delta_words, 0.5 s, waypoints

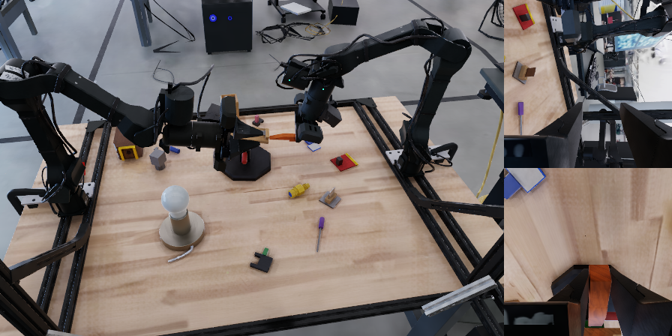R 130 622 787, -27 96 1, -2 1 -100, 16. L 9 495 620, 98 17 11, 19 -97 -14, 30. Camera 726, 0 69 73, 100 0 0

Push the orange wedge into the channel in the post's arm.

R left 7 tipaway 0 close 16 L right 0 tipaway 0 open 1
